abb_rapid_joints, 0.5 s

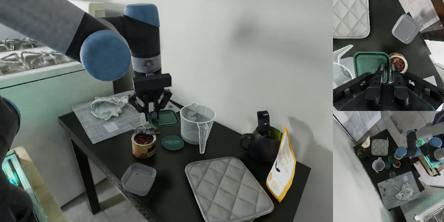R joints -205 -95 129 -129 -90 96, 425 -54 173, 7 -4 -100, -86 51 -8, 14. Camera 100 -421 503, 61 58 -54, 71 -71 5
MoveAbsJ [-205.1,-95.1,129.1,-128.8,-90.5,95.6], vmax, fine, tool0;
g_MoveTo 14.4;

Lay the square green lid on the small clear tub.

MoveAbsJ [-221.6,-110.6,153.3,-138.1,-86.9,58.1], vmax, fine, tool0;
g_MoveTo 0.2;
